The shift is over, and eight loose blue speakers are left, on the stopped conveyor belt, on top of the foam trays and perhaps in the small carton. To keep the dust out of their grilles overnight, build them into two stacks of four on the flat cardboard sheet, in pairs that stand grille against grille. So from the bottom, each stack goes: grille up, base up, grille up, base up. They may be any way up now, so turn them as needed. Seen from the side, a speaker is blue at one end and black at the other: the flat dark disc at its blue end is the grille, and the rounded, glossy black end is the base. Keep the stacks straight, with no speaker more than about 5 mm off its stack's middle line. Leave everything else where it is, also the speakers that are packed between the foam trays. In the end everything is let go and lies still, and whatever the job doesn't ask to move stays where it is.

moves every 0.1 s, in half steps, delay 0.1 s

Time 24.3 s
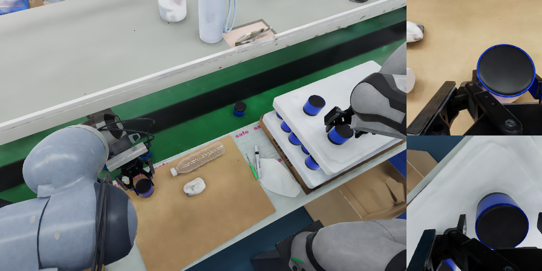C560 R619654338500600499403501525088e604550226 L451703307539570440417499444059e452583257

R504512502 L500524506
R504512502 L499526508
R504512502 L501528509
R500500500500500500500 L500500500500500500490
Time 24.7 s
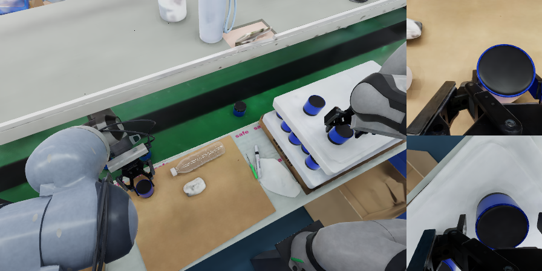C560 R619654338500600499403501525088e604550226 L451704307539569440417498444059e452584258

hold
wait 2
R500500500500500500460 L500500500500500500529
R500500500500500500460 L500500500500500500529
R498500499500500500460 L500500500500500500529
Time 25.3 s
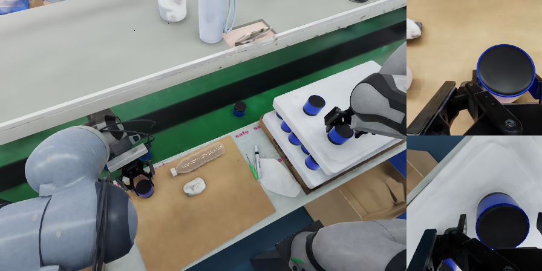C560 R619654338501600499403501526079e604550226 L451704307539569440417499444062e452584258

R498500499500500500460 L500500500500500500522
R498500499499500502460 L500502500500500500509
R496502498499500502460
R496500498499500502460
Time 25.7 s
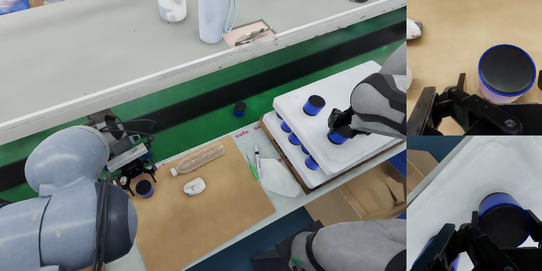C560 R620654338501600499403501526060e604550226 L451704307539569440417498444088e452584258

R496500500
R496500500
R496500500
R496500500
R496500500
R489484500500496500490 L500482500503498499500
R483468499 L499462502504498500500
R457456495500488500490 L515460480516492498500
R433448494502480501490 L533460457527486498500
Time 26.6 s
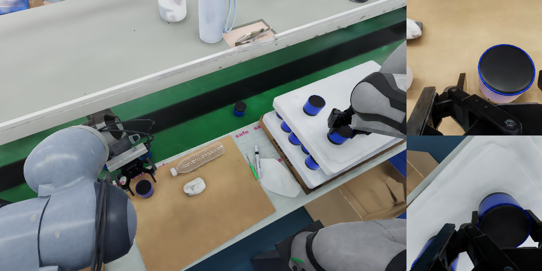C560 R619653338501600498403501525060e605550226 L450704307539570440417499444088e452582257

R434454492504482502490 L536466450527486498500
R419464486506478502490 L553476431530486495500
R410472482505476504490 L563488420535486493500
R409480480504476506490 L563498422537488494500
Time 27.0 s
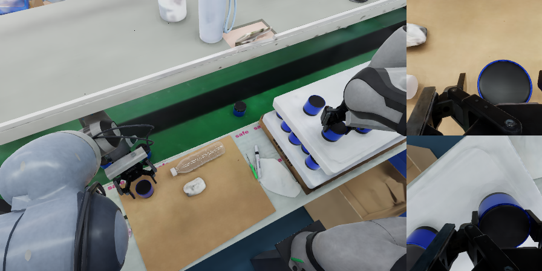C560 R611649338503600497401503515060e606551225 L453701304541576450420504440088e452573250

R400490476504474506490 L565498423540490497500
R396498474504472506490 L561492430542492498500
R403500473504474506490 L555486441539494499500
R403506473504472506490 L547472461540498503500
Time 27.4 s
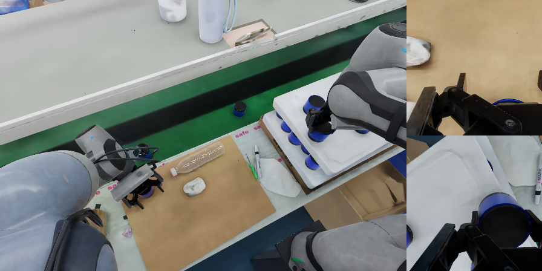C560 R598648337503600497400504503060e608551223 L461703297544583465423515438088e455563239

R402510475504470506490 L538460481541502506500
R410512476503472508490 L531456493538502507500
R409520480505470509490 L524448510540506508500
R408530481505470509490 L516444524539510510500
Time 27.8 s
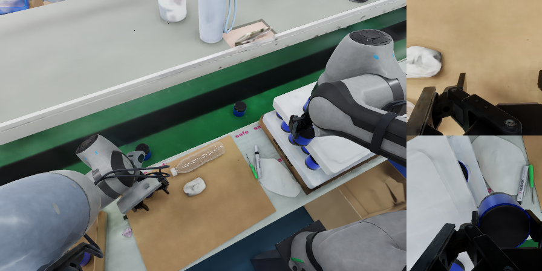C560 R585650334504600497401504490060e610551224 L465700296539590479421521442088e457556229

R416532484503472508490 L511448526535510510500
R416542484501472507490 L503450536534512512500
R416552489501472507490 L494452541534514516500
R423552492500474506490 L489460537530516517500
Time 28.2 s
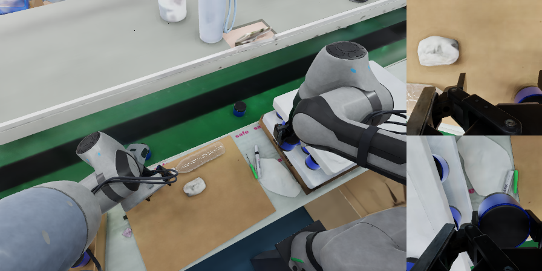C560 R574654332503600499403503477060e611551226 L467694304533594492417525449088e458552222

R423560492500474504490 L483466541532516517500
R421564493498474504490 L477472545532518517500
R427560493498476506490 L476478542530516517500
R426564491498474506490 L470486546529518519500
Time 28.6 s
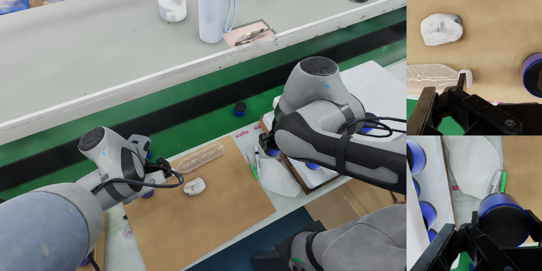C560 R564662331503600500406503465060e609549232 L464690313524597504412524459088e459551220

R424566490498474506490 L465494553528518520500
R430562491498476506490 L464500550526516520500
R427564489498476506490 L458510559526518522500
R425566488498474506490 L453518567525518523500
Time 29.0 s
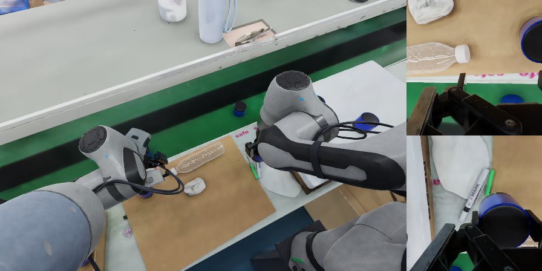C560 R554671330503600499411503454060e605546241 L459687322516597516408521468088e459552221

R431560489500476506490 L453520567523518523500
R433564489498478506490 L450524574523518523500
R437566491498480506490 L446524577522518524500
R440564493498480506490 L444524577520516524500
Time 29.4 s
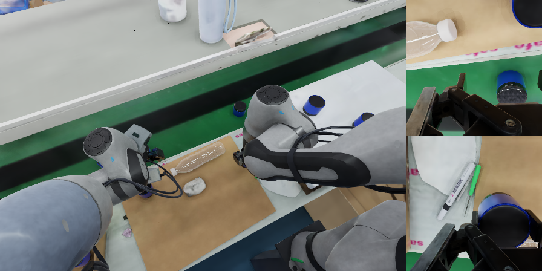C560 R545680328503600500417502445060e599545250 L453689331508596527404514477088e459554227

R453548498498486506490 L453520556514512519500
R463544500498490506490 L457522547511510515500
R471538503498492504490 L460522540511510515500
R475536503498494504490 L461520536510510513500
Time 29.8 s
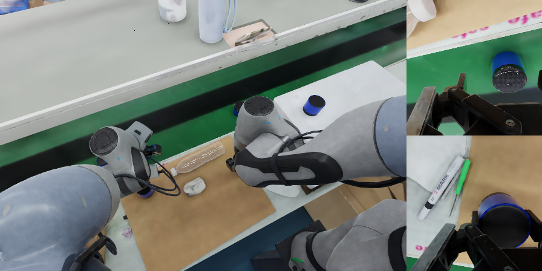C560 R540688327503600499421502439060e593545258 L449692340502594534402508483088e460559234

R478532502498494504490 L465520531510508513500
R480528500500496504490 L469518528509508510500
R482524501500496504490 L473516523507506509500
R482520501500496504490 L476512520505506509500
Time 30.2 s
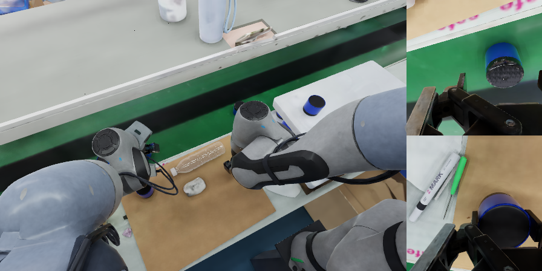C560 R538693327503600499422502438060e589546262 L445695344499593537401504486088e459561238

R485518500500496504490 L476510520505506509500
R484518502500496504490 L476510520507506509500
R485516500500496504490 L475510518507506509500
R487512501 L478508510505506509500
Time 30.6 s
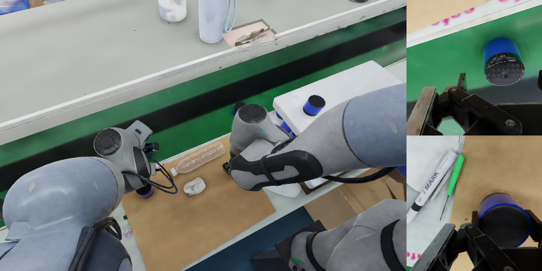C560 R538696326502600499422501437060e587547265 L444697347497592538401503487088e459563240

R488508502 L482506508504504506500
R488504502 L483502504502504505500
R488502502 L484498502502504505500
R490500502 L484498502502504505500
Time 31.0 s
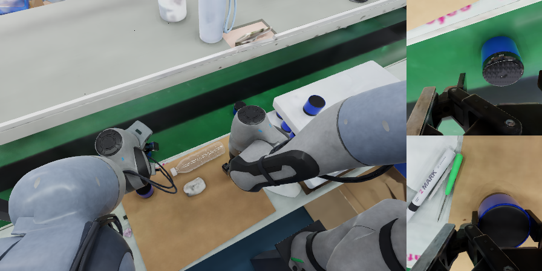C560 R537697326502600499423501437060e586547266 L444698348497592539401502488088e459564241

R493500501 L485498500502504505500
R493500501 L485500500502504505500
R494502500 L485500500502504505500
R496502500 L485500500502504505500
R496502500 L485500500503504503500
R496502500 L485500500
R494500500 L486500498
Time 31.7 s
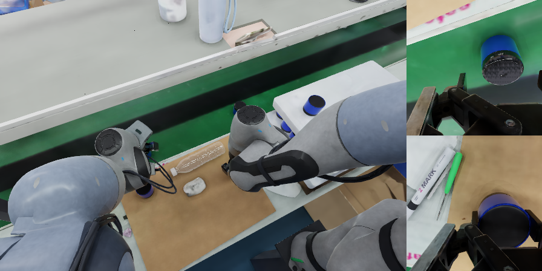C560 R537697327502600499423501436060e586547266 L443697348497592539401501488088e459564241

R494500500 L489500500
R496500500 L492500499
L494500500
L494500500
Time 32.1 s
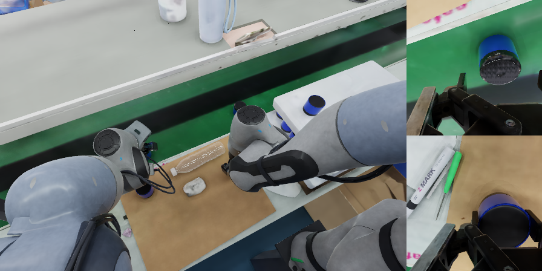C560 R536697327502600499423501436060e586547266 L443697348497592540401501489088e458564241

L492500499
L492500499
L492500499
L494502498
L494500498
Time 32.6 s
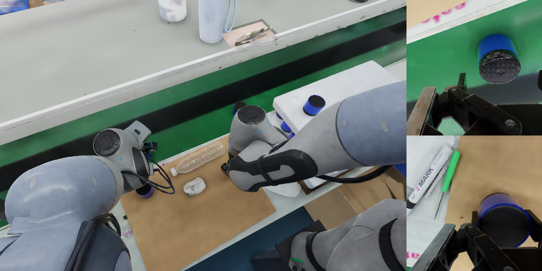C560 R536697326501600499423500436060e586547266 L442697348497592540401501489088e458564241

L494500498
L494500498
L494500498
L494500498
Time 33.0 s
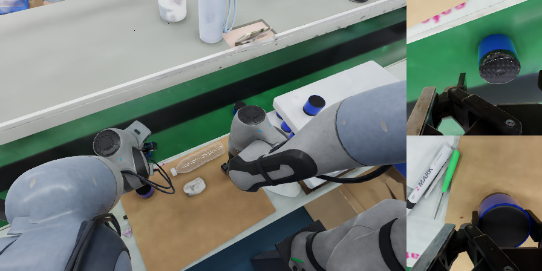C560 R536697327501600499423500436060e586547266 L442697348497592540401501489088e458564241

L495502496
R500504500 L496508498
R500506500 L498514499
R500506500 L499514502
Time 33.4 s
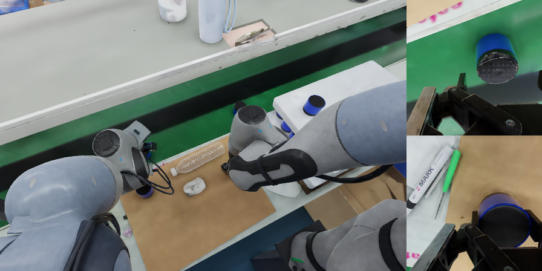C560 R536697327501600499423500436060e586547266 L441698348496591540401500490088e458565242

R500508500 L500516504
R500508500 L500516506
R500506500 L501514509
R500506500 L499514513
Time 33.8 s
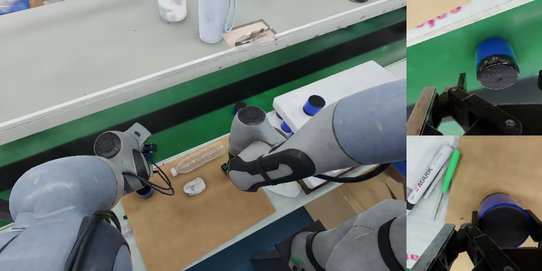C560 R536698327501600499423500436060e585547267 L441700348496591540401500490088e457566243

R500508500 L499516513
R500506500 L499514513
R500508500 L499516513
R500508500 L498516514
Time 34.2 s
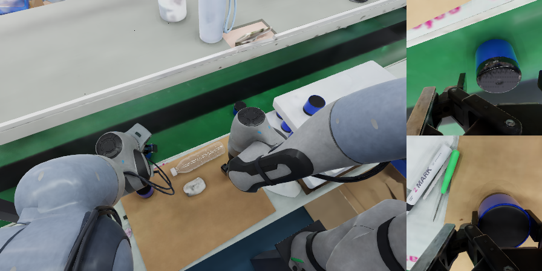C560 R536699327500600499423500436060e585547268 L441702349496591540401500490088e457567245

R500506500 L499514513
R500506500 L498514514
R500506500 L500516515
R500506500 L501514513
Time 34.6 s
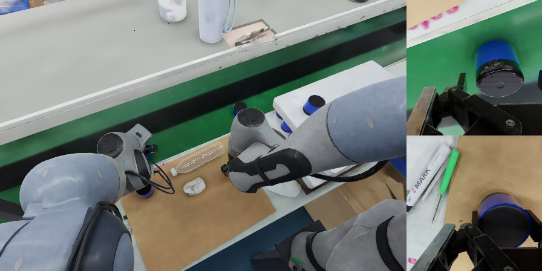C560 R536700327500600499423500436060e584548269 L441704350496592540401500490088e457569246

R500508500 L501516513
R500508500 L499516513
R500508500 L499514513
R500508500 L499516513
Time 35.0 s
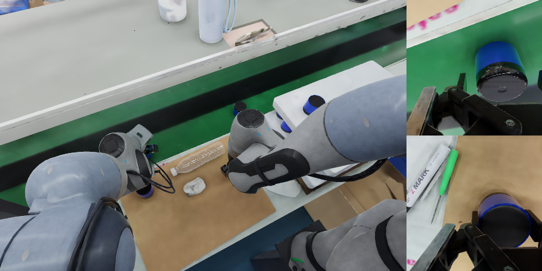C560 R536701326500600499423500436060e583548270 L441707351496592540401500490088e456571248

R499506502 L498516514
R501506503 L499514513
R501510503 L500510511
R501514503 L501506509
